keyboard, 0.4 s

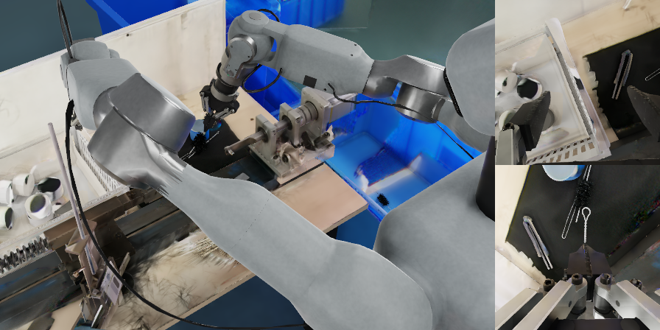R -99 962 1041, -35 94 4, 87 34 -36, 1. L -316 864 947, -18 88 45, 96 5 29, 74. Camera 1077, 0 72 69, 100 0 0

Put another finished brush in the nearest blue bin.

R> d2 w1 x1
